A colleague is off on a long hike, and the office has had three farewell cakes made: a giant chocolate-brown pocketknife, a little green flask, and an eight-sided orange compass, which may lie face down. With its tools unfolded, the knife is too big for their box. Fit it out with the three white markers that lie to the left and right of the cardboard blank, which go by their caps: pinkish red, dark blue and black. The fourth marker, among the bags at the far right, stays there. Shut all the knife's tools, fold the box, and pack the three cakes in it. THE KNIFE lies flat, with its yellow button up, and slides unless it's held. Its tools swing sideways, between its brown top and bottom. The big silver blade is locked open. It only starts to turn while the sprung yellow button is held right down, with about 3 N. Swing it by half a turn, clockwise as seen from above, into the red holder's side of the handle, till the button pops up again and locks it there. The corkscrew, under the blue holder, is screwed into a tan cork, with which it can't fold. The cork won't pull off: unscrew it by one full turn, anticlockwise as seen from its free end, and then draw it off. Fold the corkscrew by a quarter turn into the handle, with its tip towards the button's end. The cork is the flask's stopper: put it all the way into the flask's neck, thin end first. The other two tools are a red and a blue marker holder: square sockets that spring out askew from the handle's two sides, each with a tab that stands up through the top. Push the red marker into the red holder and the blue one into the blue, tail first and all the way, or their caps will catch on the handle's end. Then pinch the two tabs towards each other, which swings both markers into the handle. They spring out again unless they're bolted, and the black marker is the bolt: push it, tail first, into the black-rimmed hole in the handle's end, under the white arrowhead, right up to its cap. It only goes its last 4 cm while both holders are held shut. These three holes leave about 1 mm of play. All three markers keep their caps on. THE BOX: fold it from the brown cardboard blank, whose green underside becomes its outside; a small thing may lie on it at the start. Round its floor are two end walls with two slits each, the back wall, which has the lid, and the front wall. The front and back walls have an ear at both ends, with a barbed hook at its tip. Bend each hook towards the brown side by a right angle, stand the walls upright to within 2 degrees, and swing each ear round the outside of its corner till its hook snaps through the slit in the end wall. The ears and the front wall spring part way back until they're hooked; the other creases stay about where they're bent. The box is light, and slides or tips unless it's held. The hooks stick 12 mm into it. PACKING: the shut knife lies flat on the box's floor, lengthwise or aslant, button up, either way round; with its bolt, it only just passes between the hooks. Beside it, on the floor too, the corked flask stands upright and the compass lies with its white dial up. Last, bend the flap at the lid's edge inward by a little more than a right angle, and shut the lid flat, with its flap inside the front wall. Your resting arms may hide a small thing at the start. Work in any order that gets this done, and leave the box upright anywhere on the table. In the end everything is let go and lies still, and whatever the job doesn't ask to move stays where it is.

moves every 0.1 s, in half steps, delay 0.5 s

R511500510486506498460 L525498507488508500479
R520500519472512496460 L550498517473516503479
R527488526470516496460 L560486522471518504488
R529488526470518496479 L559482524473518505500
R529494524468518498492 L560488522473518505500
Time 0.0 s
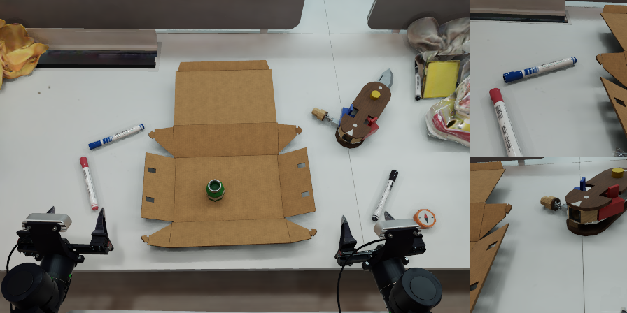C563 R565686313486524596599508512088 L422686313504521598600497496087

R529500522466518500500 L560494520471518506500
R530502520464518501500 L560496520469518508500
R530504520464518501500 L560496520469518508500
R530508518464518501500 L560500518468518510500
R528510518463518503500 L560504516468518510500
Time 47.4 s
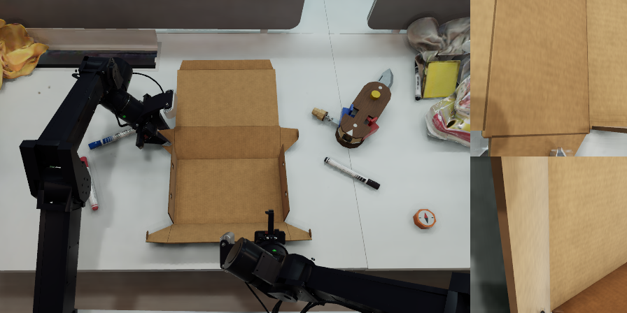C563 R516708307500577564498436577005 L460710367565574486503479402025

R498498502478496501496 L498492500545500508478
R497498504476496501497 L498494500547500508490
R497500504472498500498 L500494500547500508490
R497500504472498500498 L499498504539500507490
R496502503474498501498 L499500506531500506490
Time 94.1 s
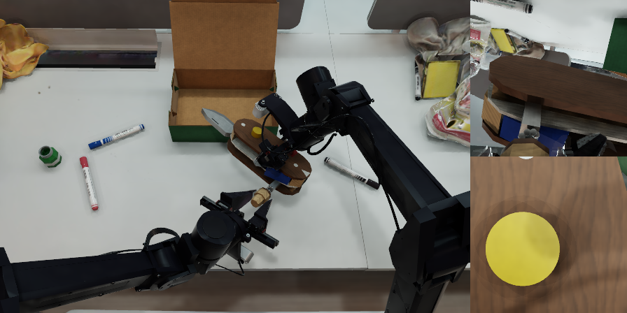C563 R514684344446584503562538569071 L514678318561540568421538548026

R504488503509504511490 L497496504420448407490
R503486504509504511490 L497498504417448408490
R503486504509506511490 L496498503417450408490
R503484504511506511490 L495500505417450410490
R503484504513506512490 L495502505417450410490
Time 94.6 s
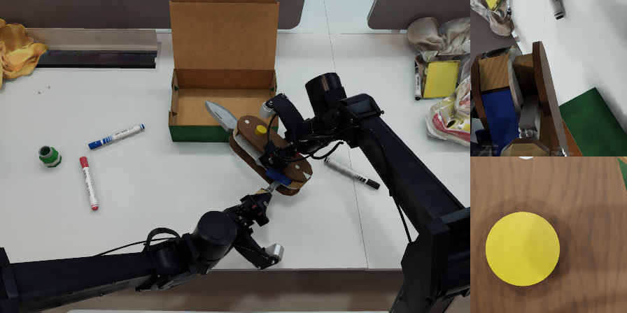C563 R515683344441580510562537569071 L514679318564538567465592481026

R501484504513504512490 L494502503417450410490
R501484506511504511490 L494502503417448410490
R501482506510504513490 L494502503417448410490
R503482506512506514490 L496504501417450410490
R501480508512506514490 L496504501419452411490
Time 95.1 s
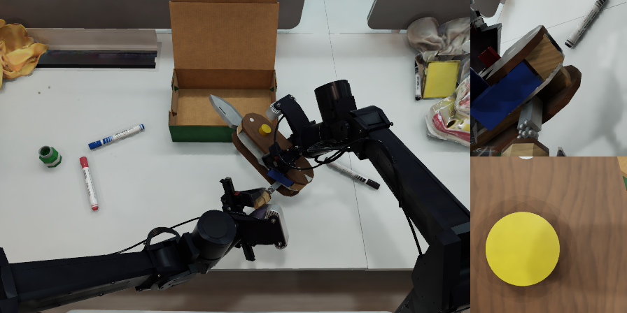C563 R517682344436575517562537569071 L514678318564536568541559430026

R501480508512506514490 L496504501419452411490
R501480508512504514490 L496502501417452408490
R501480508514504514490 L498502500417452408490
R501480508515504512490 L498500498417452408490
R501480508515506512490 L500500498419452409490
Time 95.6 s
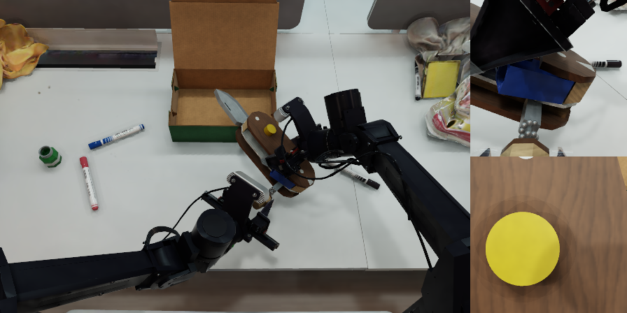C563 R518682345432570523562538569071 L514679318562535570579470446026

R503480508515506512490 L500500498419452409490
R503482508513506512490 L500498498419452409490
R503482508513506512490 L502498498420454407490
R503484508515506512490 L502498498420454407490
R503482506515504512490 L504496499420452407490
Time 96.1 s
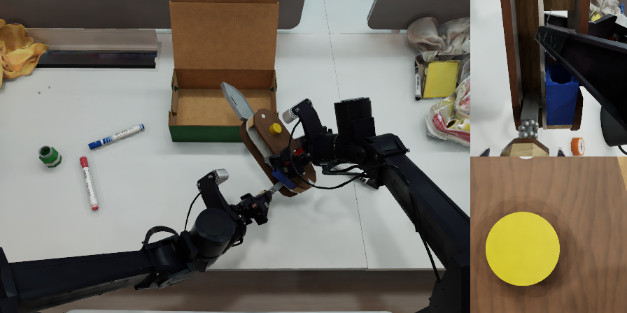C563 R519680345429564529562538568071 L514679318560537571548412505026

R503482506515504510490 L504494501420452407490
R503484506515506510490 L502494500420452407490
R501486506511504508490 L502494502450468439490
R499488506507502505490 L502492502478484471490
R499488506506500503490 L498490500495494489490
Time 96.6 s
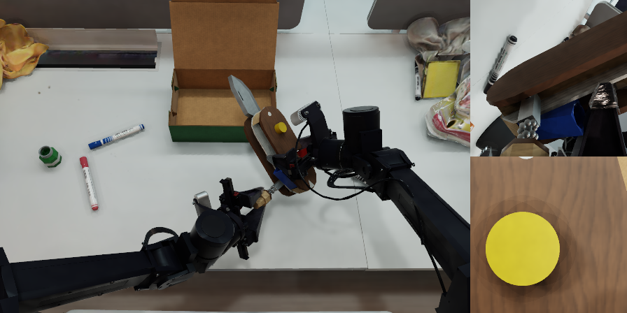C563 R521679345425555537562539568071 L514679318559540570465434566026

R499490506506500501490 L495488495
R499490506506500501490 L491486491
R501492508506502501490 L489488490
R503492510508504499490 L493492495
R504492513508504497490 L494496499
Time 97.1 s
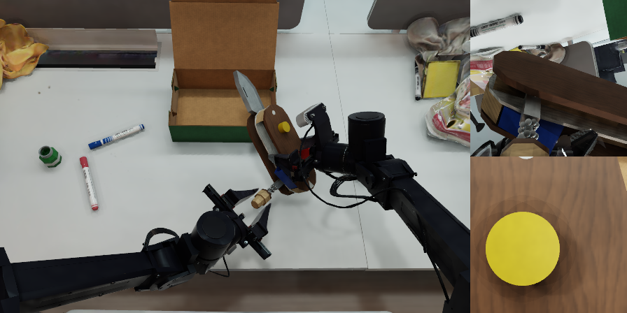C563 R521678345424551540562539568071 L514679318560540569433478571026

R504492513508504497490 L496496499
R505494511508504497490 L498496500
R505494511508504497490
R504494513508504497490 L498496502
R504492513508504497490 L498496502
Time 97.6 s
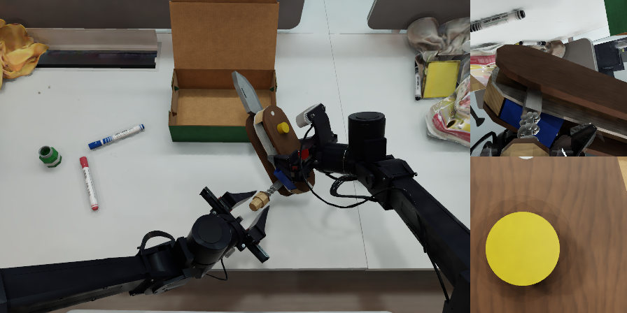C563 R521678345422550539560541568071 L513677316561539569433479571026

R505492511508504497490
R505494511508504497490 L498498502
R504494513508504497490 L498498502
R504492513508504497490
R504492513508504497490
R505494511508504497490
R505494511508504497490
R504494513508504497490
R504494513508504497490
R504494513508504497490
R504494513508504497490
R504494513508504497490
R505496511506504497490
R505498507504504497490
R503498504
R503498504
R501498504
R502498502
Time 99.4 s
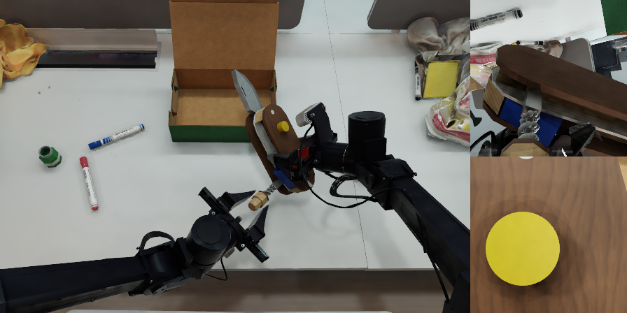C563 R521677345423549540561539569071 L513677316560539570432479570026

R502500502 L483488478
R504500503 L463478457
R502498502 L452478449
R513496494501492492490 L437500474488502500490
R526496487498484486490 L428512497478506497490
R529494482498478484490 L433518505474508495490
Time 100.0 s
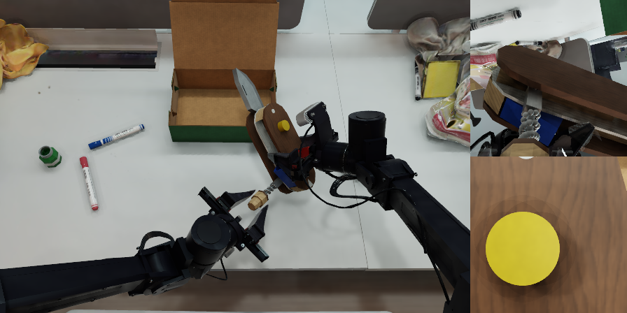C563 R521677346423550541562538569071 L512676316560539570432480570026

R506504469496476485490 L442526511474510495490
R486510454494474485490 L441532520473510494490
R476510450494474485490 L440532524473510492490
R476512454496476483490 L441528522473512490490
R477518459498478482490 L443528521473514490490
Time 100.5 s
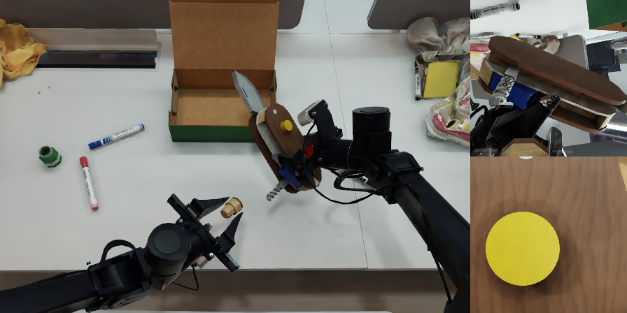C563 R525676345425556537560532573071 L497671311564540566432489572026

R477522461498478482490 L443528521473514490490
R478526465498478482490 L445526521473514492490
R478530467498478482490 L445522521473514490490
R480534469498478482490 L445522521473514490490
R480536469498478482490 L443524519471514490490
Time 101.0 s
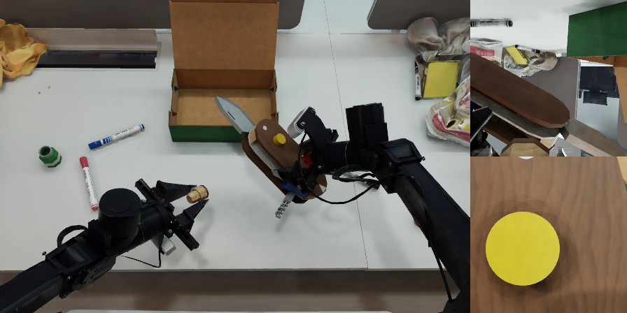C563 R521678336428566522549526583071 L481675319570546555434509575026

R482536471500478482490 L443522519471514488490
R481536473500478482490 L443522519471514488490
R483538476500480482490 L443522517471514488490
R483540478502480482490 L443520517471514488490
R485542478502480482490 L446518513472514486490
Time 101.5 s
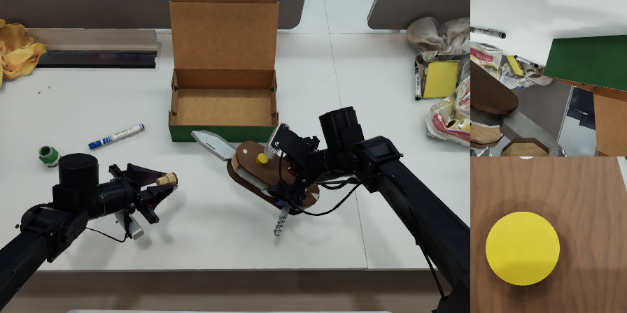C563 R515684329435575511537518591071 L465680328576550542440529574026

R481548475505474478490 L470510500516532502490
R477554473507470475490 L496504485561548514490
R474558470509468475490 L508498485588560522490
R475558473511470475490 L508498489596562523490
R490550483506482483490 L507498491598562525490
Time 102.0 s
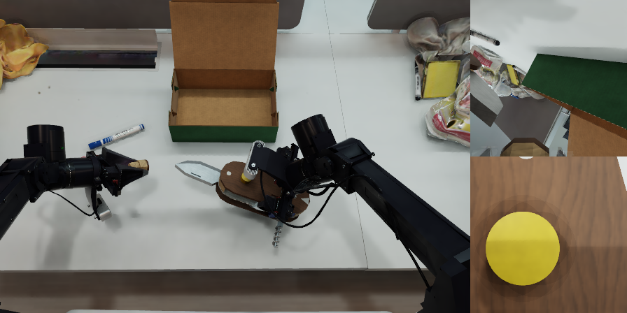C563 R510692325444583505524510597071 L451684336581552528446545571026

R503542490501494490490 L507498491598562525490
R511538495497500496490 L505498493598562525490
R508538497 L505498493598562525490
R509526495495502495490 L505498491598562525490
R507514491494502497490 L505500491598562525490
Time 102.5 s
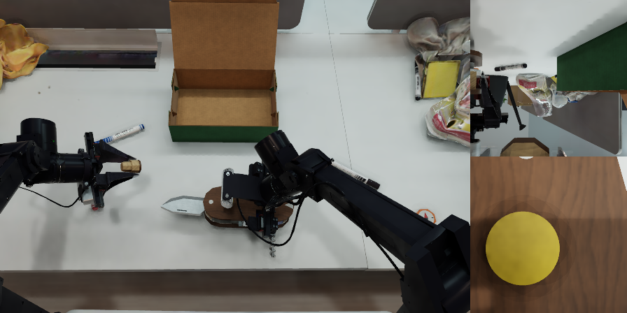C563 R503703319458591501501499600071 L448685336582552525475492597026

R507508491496502497517 L505498491598562525490
R509508491494502497517 L505498493598562525490
R521484491495502495513 L505498493598562525490
R538468487493502491500 L505498493598562525490
R544456486493502491500 L505498493598562525490
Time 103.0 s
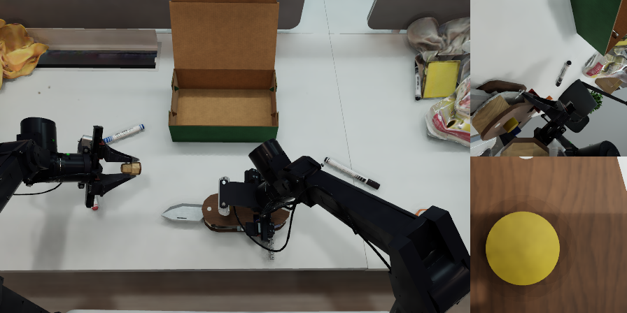C563 R503709319459591501498498600071 L448686336582551527531422554026

R547458482491502491500 L505500491598562525490
R548476470488516496460 L507500491600562525490
R548488460490530503460 L507498491600562525490
R544502455489540509460 L507498493600562525490
R542506459492544511460 L505496493600562525490
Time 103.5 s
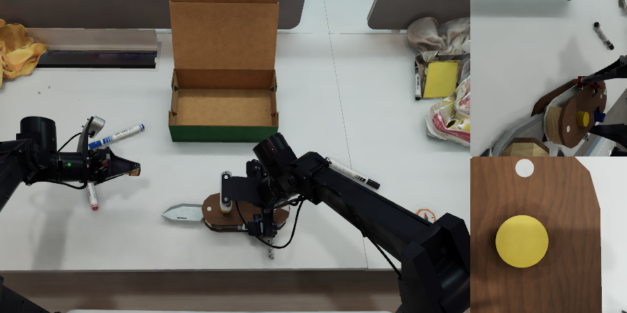C563 R504701321456590504498495600087 L448686336583549527556424467026

R537514463493542509460 L518524498563540514490
R535516464495540509474 L529550506526520503490
R532520474493532505494 L529550508504508499490
R531522476496534503500 L527552510
R534524472497536504500 L531560512
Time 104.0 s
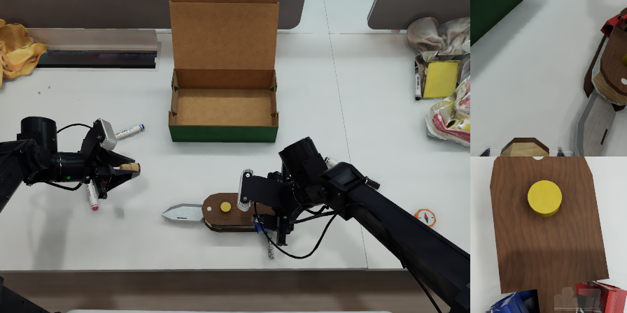C563 R512694314450585512518496598026 L447687336584548525534489407026

R534524474496532501500 L527558508
R531526476496534501500 L527556510
R534528472498536502500 L529562512
R533526476498534500500 L525556509
R535526476500538502500 L514536502
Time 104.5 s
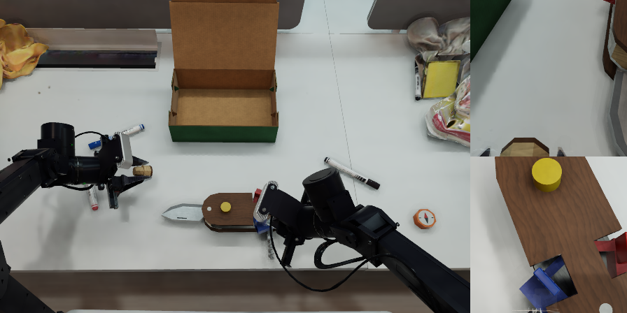C563 R517694308444578526541498591000 L454699339585547524526502403026

R540530471501544504500 L506524497
R544532470503548504500 L503518492
R546530472505550505500 L501512492
R538526487502538500500 L501506492496500497525
R532522502497524496500 L503506490494500497525
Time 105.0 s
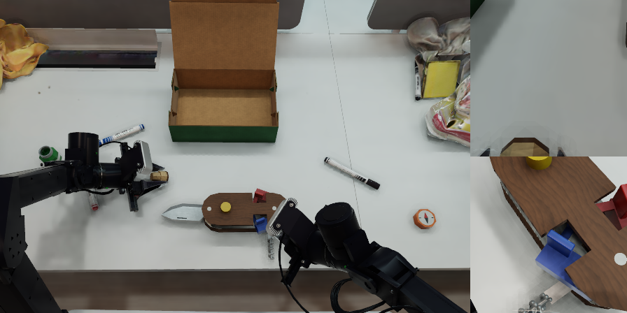C563 R520694302444572541558499581000 L459710342585547524526503403026

R526522505495514491500 L503506490494500497521
R522524501495510489500 L501506490494502499500
R520524501495508489500 L501506490494502499500
R522524501497508490500 L503506490494502499500
R520524501497508490500 L503506490
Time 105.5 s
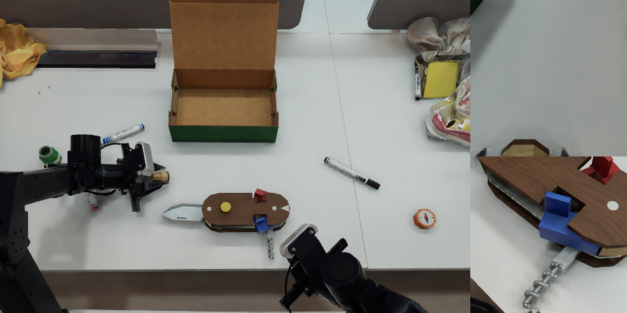C563 R524696296449565556575502566000 L459712343585547525527503404046

R520524501495508489500 L492496487
R520524503495508489500 L482486485
R520522503497508490500 L480480485
R520520501497508490500 L486482484
R520520503497508490500 L490486483495504495500
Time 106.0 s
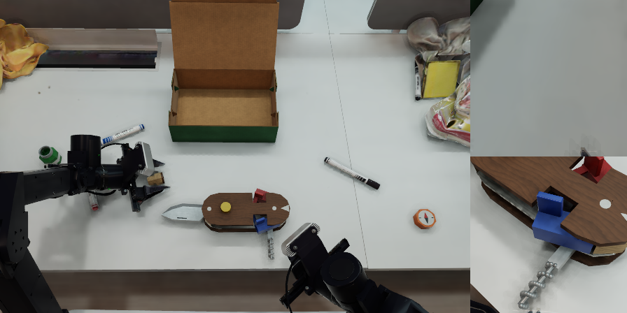C563 R524696296449565557576502565000 L459712343585547525527503404050

R520522503497508490500 L492486483497502494500
R520522503495508489500 L494486485497502494500
R520522503497508490500 L496486485497504496500
R520522501497508490500 L496486485495504495500
R520520503497508490500 L498488486497504496500
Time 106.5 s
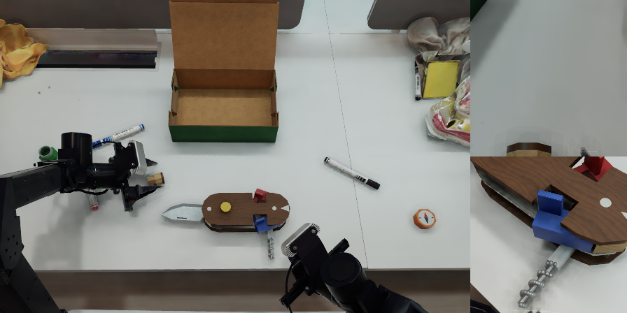C563 R524696296449565557576502565000 L455709342584548525527503404050

R520522503497508490500 L502492488497502494500
R520522503495508489500 L504494488497502494500
R520522503495508489500 L505494491497502494500
R520520503497508490500 L505496491495502493500
R518520500497508492500 L505496491495502493500
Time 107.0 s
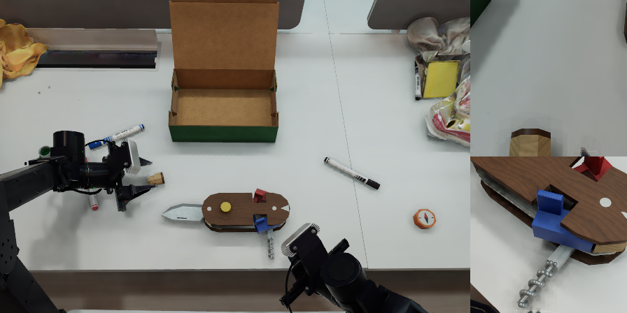C563 R524696296449565557576502565000 L452706341584549525527503404050

R520520501497508492500 L505496491495502495500
R520520503497508490500 L505496491495502495500
R520522503495508489500 L506498489495502495500
R520522503495508489500 L506498489497502496500
R520520501497508490500 L504498488497502496500
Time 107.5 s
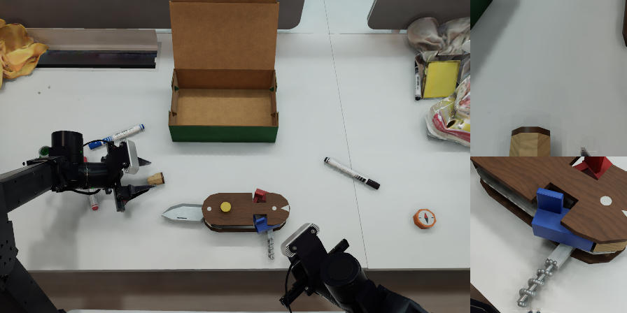C563 R525696296449565556576502565000 L452706341584548525527503404050

R518520500497508490500 L503498490495502495500
R520522503497508490500 L505498491495502495500
R520522503495508489500 L505498491495502495500
R520520503497508490500 L505498491497502496500
R520520503497508492500 L505498491497502496500
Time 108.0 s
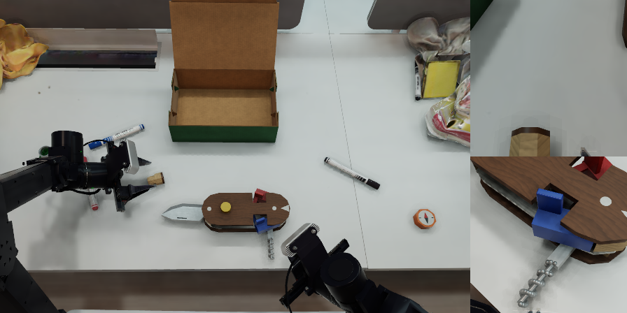C563 R525696296449565557576502565000 L452706341584548525527503404050

R520520503497508492500 L505498491497502496500
R518522500495508489500 L503498490495502495500
R518522500495508489500 L504498488495502495500
R520520503497508490500 L505498491497502496500
R520520503497508490500 L505498493
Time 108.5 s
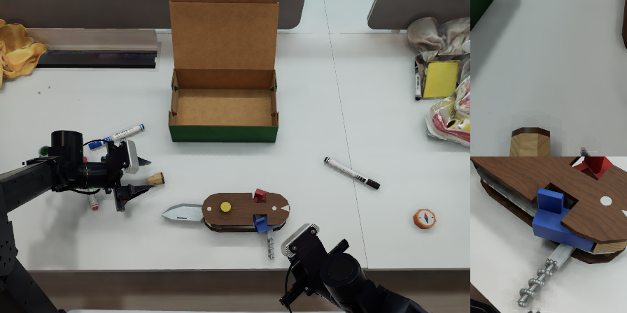C563 R524696296449565557576502565000 L452706341584548525527503404050

R520520503497508490500 L503498492
R520520503497508490500 L503498494
R520520503497508490500 L505496495497502496500
R520520503497508490500 L505496495
R516516502497506494500 L505498493497502496500
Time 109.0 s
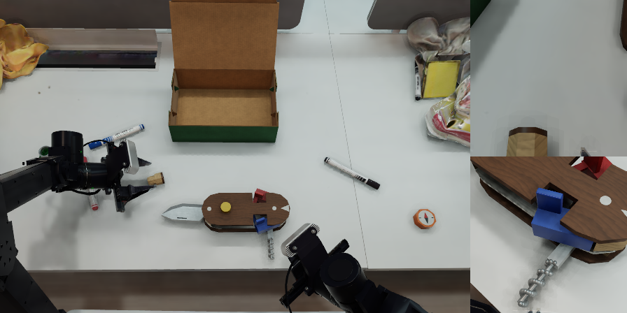C563 R525696296450565557576502565000 L452706340584548525527502404050

R510512499499504496500 L503498492
R506508499 L503498492
R506506501 L503498492
R504506501 L503498492
R504504501 L503498492
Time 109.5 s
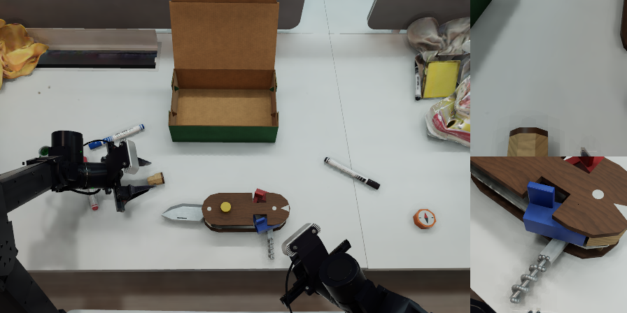C563 R526698296453567557577500563000 L452706341584548525527502404050

R504504501 L503492494494502511500
R504504501 L503484494489502525500
R504504501 L501482494487500537500
R504504501 L497488490483498540500
R504504501 L496490487480498542500
R504504501 L494490487480498542500
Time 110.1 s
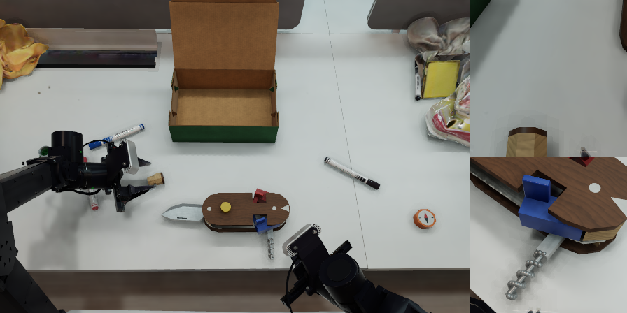C563 R527698296453567558578500563000 L452705340583550524527502404050

R504504501 L494490487482498542500
R504504501 L495490489482498542500
R502504500 L499492492482496542500
L503498492482496542500
L505510491480496544500
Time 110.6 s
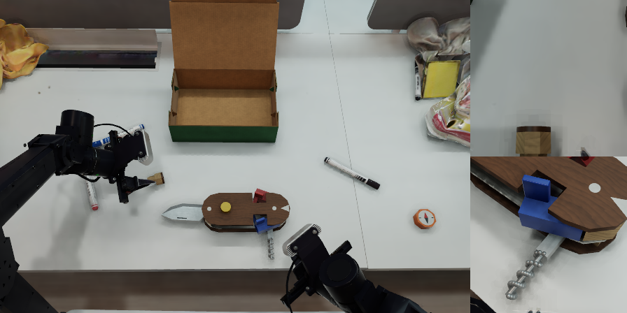C563 R527698296454567558578500563000 L453700341564574519526503403050

L505514493480496544500
L503518494480496544500
L501520494482496544500
L499520492482496544500
L499518492482496544500
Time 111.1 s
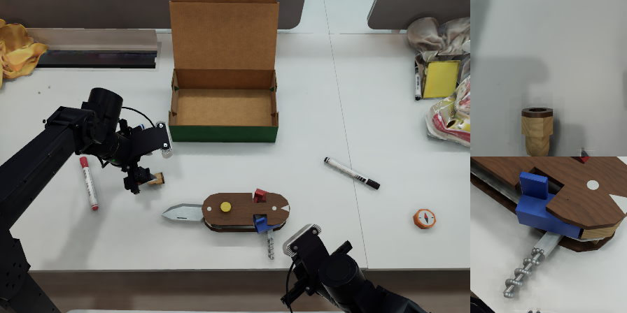C563 R527699296454568558578500562000 L454696342539591513526503403050

L495512489488498529500
L493512489488498527500
L495510493488498531500
L497512492488498531500
L498510488486498530500
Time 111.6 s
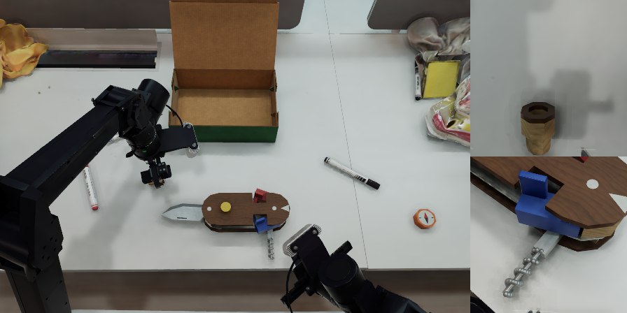C563 R527699296454568558578499562000 L458700344505600503527501404050

L495508493488498533500
L493510491488498533500
L492504487489500521500
L488500486492500511500
L489496490495500507500
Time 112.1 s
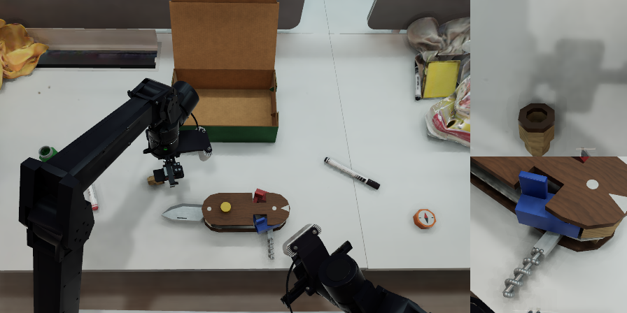C563 R527699296454568558578499562000 L459702344486599497527501404050

L489498492495500505500
L489500492495500505500
L489500490495500505500
L491500491495500505500
L491500491495500505500
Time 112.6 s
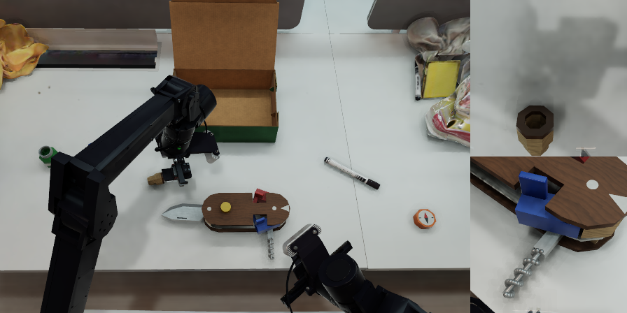C563 R527699296454568558578499562000 L460703344475597493528500404050

L489500490495500505500
L489500492495500505500
L489500492495500505500
L489500490495500505500
L491500491495500505500
L489502490495500505500
L489502490495500505500
L489500492495500505500
L491500493495500505500
L491500493495500505500
L491500491495500505500
L489500490495500505500
L489500492495500505500
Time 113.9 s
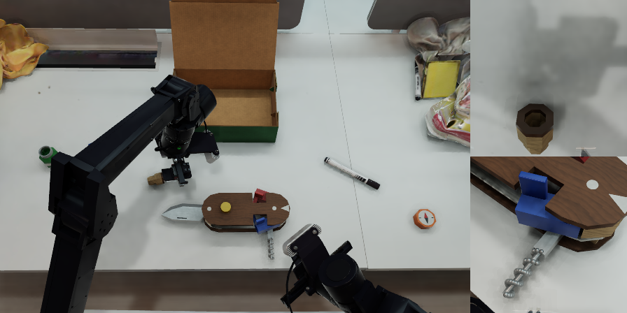C563 R527699296454568558578499562000 L460703344475597493528500404050

L489500492495500505500
L491500491495502505500
L491500491495502505500
L489500492495500505500
L489500492495500505500
L489500490495500505500
L491500491495502505500
L491500491495502505500
L489500492495500505500
L489500492495500505500
L489500492495500505500
L489500490495502505500
L491500491495502505500
L491500491495500505500
L489500492497500506500
L489500492495500505500
L491500493495500505500
L491498493
L489500490495500505500
L489500490495500505500
L489500490495500505500
L491500493495500505500
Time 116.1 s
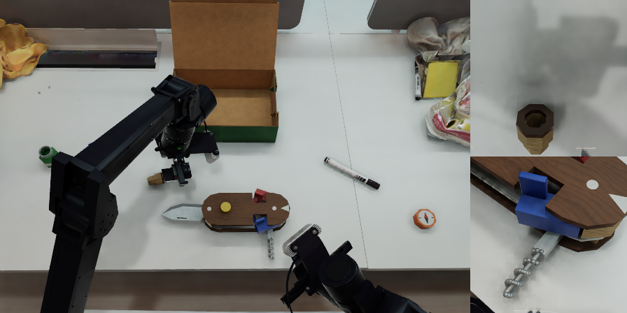C563 R527699296454568558578499562000 L460703344475597493528501404050

L491500493495502505500
L489500492495500505500
R498526502 L476522485495502507500
R496554503 L463546477493502509500
R493566505 L462554481493502507500
R489558509 L469550490497502506500
R483528508503498506500 L480528495
R479500507503498506500 L490508497
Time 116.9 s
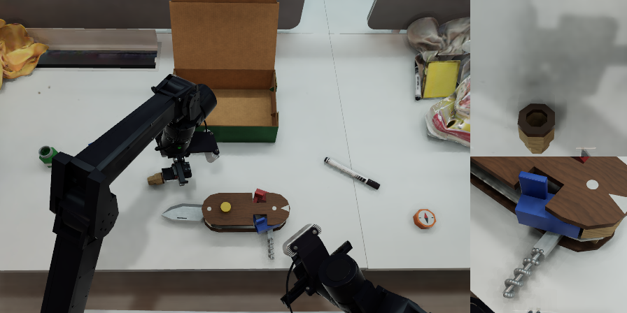C563 R527700296454568558578500562000 L460704344474596493528500404050

R461492503505506507500 L492500497497504504460
R446494499505514505500 L492500497497502504460
R444490509509524509500 L491468495498500500464
R448488515511528511500 L489440494501498496475
R454488516511526511500 L489424494499496496475
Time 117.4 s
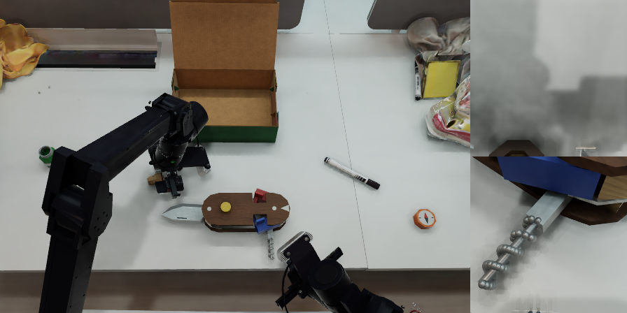C563 R526713297455569557578500562000 L454714341472595490528498404050

R461486521511524511500 L489444492499492492475
R469486524509522511500 L487466488499490490490
R470486526511522510500 L489474490502486486490
R472486527511522508500 L493476495502486484490
R470486540513528508500 L485472494505480478490
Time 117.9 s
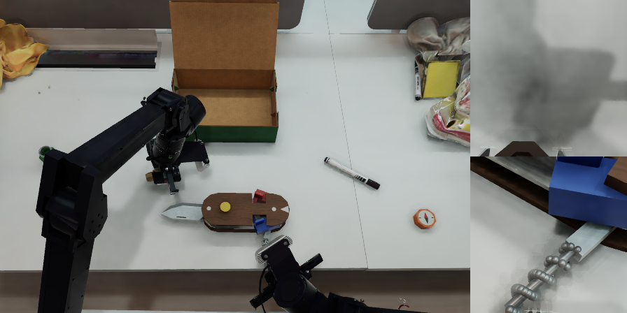C563 R514714297463565566586497551000 L454706343475597494529501404026

R469488552515534508500 L475466493509476475490
R479488556515532508500 L462468495512472473490
R489488551513528508500 L460476497514474472490
R497490536509518505500 L458488496516474472490
R503490523506512503500 L458490498518474472490
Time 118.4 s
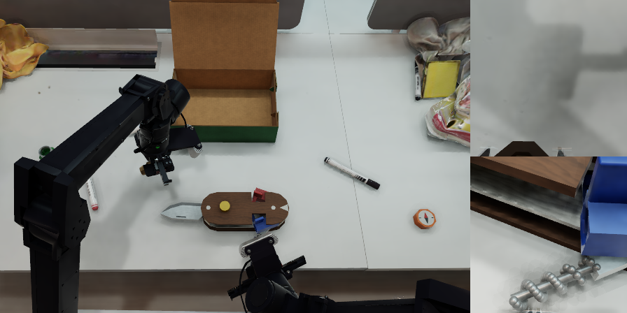C563 R507714302471560574593498537000 L452699342489599495539500408026

R504492513504506501500 L460494501520474472490
R505494509504504499500 L460498501520474474490
R507484479 L459500503522474475490
R507472450 L459500505522474475490
R509478461 L475498505514484484490
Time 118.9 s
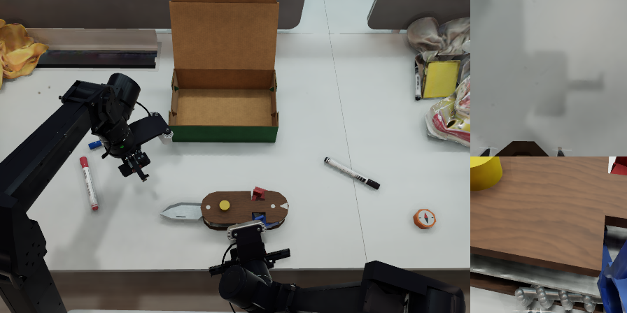C563 R503713311481554582597500523000 L442694342511599509559501419026

R512464487 L483498504512486487490
R510438501 L482500500514486486490
R508420503 L470500500516482486490
R510454501501504496500 L482498502511490489490
R510486499501504494500 L477498503514486488490
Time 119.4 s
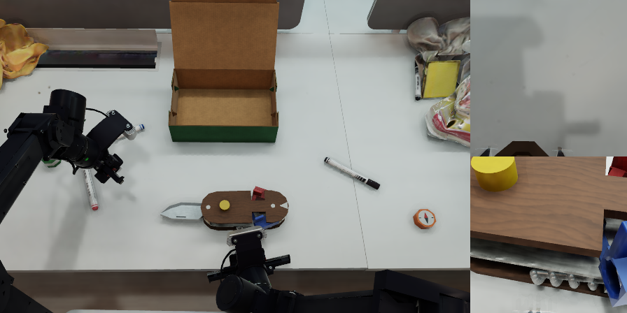C563 R502709305480553582597501523000 L431694342524593529575501434026

R508500499 L467500502520480483490
R506498501 L455500502527474481490
R504496503 L457496506531474482490
R504498503 L457494508532474484490
R504498503 L454494510532474484490
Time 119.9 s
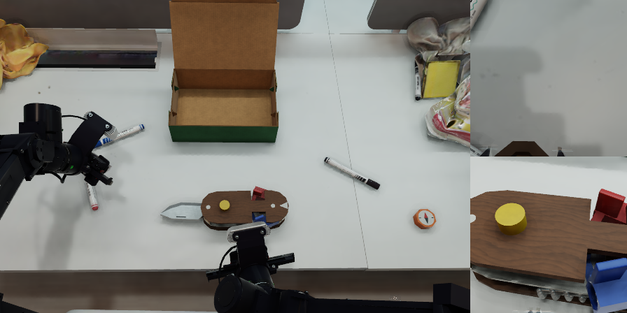C563 R503698305482553583598501521000 L426694342528587542582501442026

R504496503 L454494510532474486490
R504496501 L455492508534474488490
R506496501 L453492508536474491490
R506496503 L450490510536474491490
R506496503 L468490510525484493490
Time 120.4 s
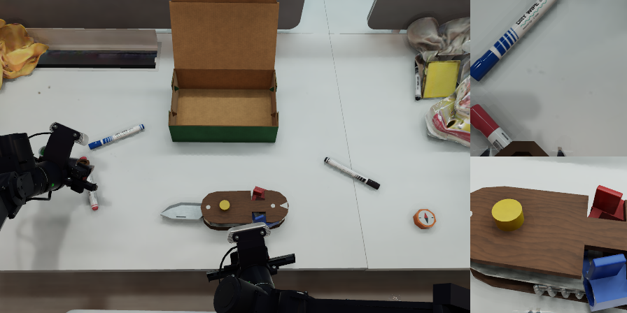C563 R503698305482553583598501521000 L416695342526573563592501460026

R504496503 L475490509523486497490
R504496503 L473496505521486497490
R506496503 L469498502521484497490
R504496503 L479494503514490498490
R506496503 L481494504512490500490
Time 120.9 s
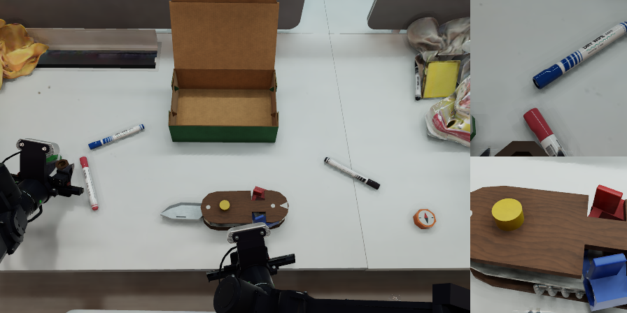C563 R503698305482553583598501521000 L404695343514551585598501483026

R506496503 L481498504512490500490
R504496503 L480502501510490499490
R504496503 L478498501512488500490
R506496503 L478498501512488500490
R504496503 L478500501512488500490
